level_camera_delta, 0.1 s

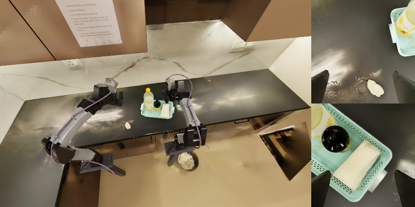R 102 752 589, -38 65 65, 86 0 50, 87. L -273 677 515, 26 57 78, 95 -1 -31, 87. Camera 971, 0 82 57, 100 0 0

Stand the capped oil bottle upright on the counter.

R489503498504494503500 L527504509505506499500
